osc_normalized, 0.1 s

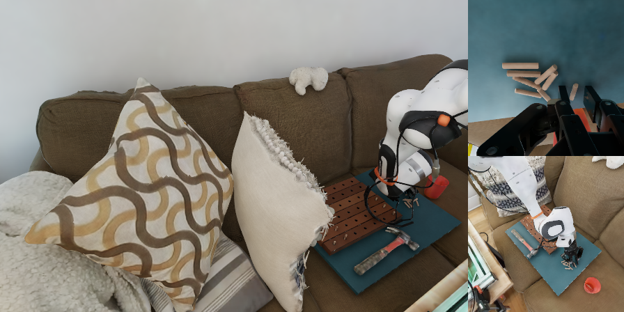R 457 -337 61, -15 -57 -81, 97 -26 0, 24. Camera 1 733 880, 70 -37 -60, -43 -90 5

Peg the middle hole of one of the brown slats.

[-0.002, -0.001, -0.001, 0.000, 0.000, 0.000, 0.47]
